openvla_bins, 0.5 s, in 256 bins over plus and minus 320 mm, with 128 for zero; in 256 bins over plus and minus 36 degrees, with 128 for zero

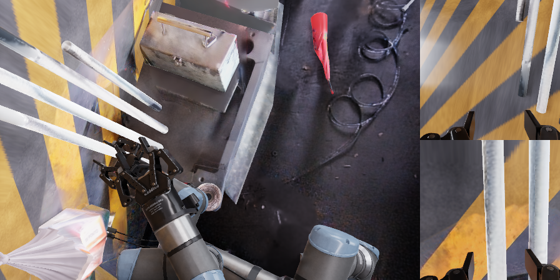R -305 34 1186, -83 -42 36, 47 -88 4, 58. L -157 18 843, -50 -84 23, -81 54 22, 57. Camera 2526, -13 -16 -98

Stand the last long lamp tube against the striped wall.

129 129 126 128 128 128 170 128 128 128 128 128 128 168
